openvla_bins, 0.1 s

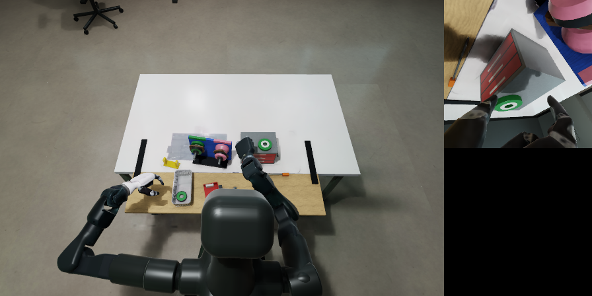R 117 12 1281, 35 1 94, -59 -78 23, 67, tips 8 80 176, 8 163 188, -5 90 119, -23 94 124, -42 95 121. L -277 182 1169, 48 60 64, 29 -80 53, 38, tips -14 107 165, -14 169 173, 1 110 113, 22 112 112, 38 116 113. Camera 1257, -1 -53 -85

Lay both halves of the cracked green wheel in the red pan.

135 124 129 119 125 138 220 128 128 128 128 129 128 128 128 128 128 128 128 128 128 128 128 128 128 128 128 128 116 128 128 128 128 128 128 128 128 128 128 128 128 128 128 128
